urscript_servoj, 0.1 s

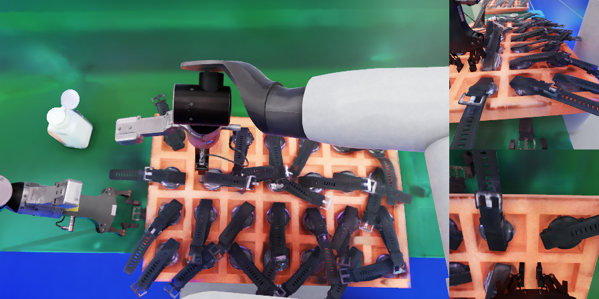R joints 92 -4 -117 -75 76 54 21, 366 113 70, -1 12 -99, 100 0 -1, 16. L joints 86 116 -20 -85 -52 -45 -38, 255 258 28, -4 -81 -58, -100 4 2, 39. Camera 132 11 866, 30 7 -95, 2 -100 -6
servoj([1.6033, -0.0615, -2.0387, -1.3022, 1.3245, 0.9448, 0.3749]) # right
rq_move(197) # right
servoj([1.4952, 2.0198, -0.3500, -1.4784, -0.9062, -0.7832, -0.6557]) # left
rq_move(114) # left

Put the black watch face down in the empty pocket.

rq_move(255) # right
servoj([1.4889, 2.0284, -0.3551, -1.5038, -0.8978, -0.7642, -0.6355]) # left
rq_move(111) # left
